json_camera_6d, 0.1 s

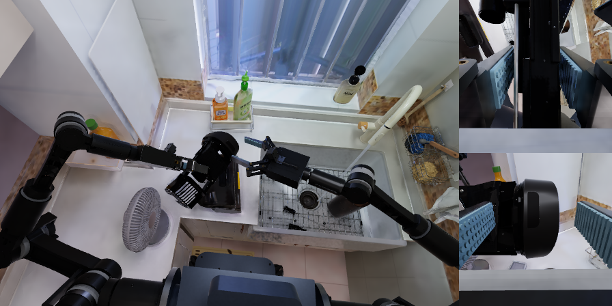R 33 -13 759, -86 -34 39, 50 -72 48, 73. L -94 50 753, 74 24 63, 66 -3 -75, 36. Camera 1082, 1 -45 -89
{"right": {"position": [0.033, -0.013, 0.759], "rotation": [-0.115, -0.609, -0.785, 0.505, -0.716, 0.482], "gripper": 0.073}, "left": {"position": [-0.094, 0.050, 0.753], "rotation": [0.163, -0.971, 0.177, 0.658, -0.027, -0.753], "gripper": 0.036}}

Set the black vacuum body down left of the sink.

{"right": {"position": [0.037, -0.020, 0.750], "rotation": [-0.115, -0.610, -0.784, 0.511, -0.713, 0.480], "gripper": 0.036}, "left": {"position": [-0.092, 0.048, 0.751], "rotation": [0.160, -0.972, 0.173, 0.653, -0.027, -0.757], "gripper": 0.000}}
